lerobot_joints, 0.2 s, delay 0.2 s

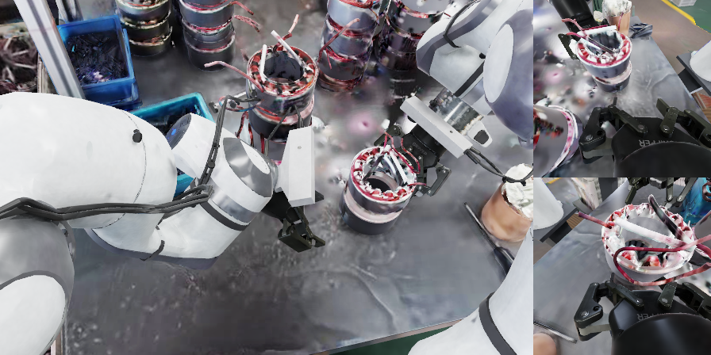R joints -18 26 -11 -124 32 110 15, 405 -408 45, -25 62 -74, 92 40 2, 88. L joints -27 32 -25 -117 -66 151 -59, 356 -245 75, -23 -66 -72, -95 32 0, 88. Camera 6 2 884, 49 -19 -85, -29 -96 4
{"right_j1.pos": -17.9, "right_j2.pos": 25.6, "right_j3.pos": -10.9, "right_j4.pos": -123.8, "right_j5.pos": 32.0, "right_j6.pos": 110.0, "right_j7.pos": 14.8, "right_grip.pos": 100, "left_j1.pos": -26.8, "left_j2.pos": 31.5, "left_j3.pos": -24.5, "left_j4.pos": -116.8, "left_j5.pos": -66.2, "left_j6.pos": 151.1, "left_j7.pos": -59.0, "left_grip.pos": 99}

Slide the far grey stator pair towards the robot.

{"right_j1.pos": -15.0, "right_j2.pos": 18.7, "right_j3.pos": -9.3, "right_j4.pos": -135.8, "right_j5.pos": 33.1, "right_j6.pos": 113.9, "right_j7.pos": 14.6, "right_grip.pos": 100, "left_j1.pos": -26.8, "left_j2.pos": 31.5, "left_j3.pos": -24.5, "left_j4.pos": -116.8, "left_j5.pos": -66.2, "left_j6.pos": 151.1, "left_j7.pos": -59.0, "left_grip.pos": 100}
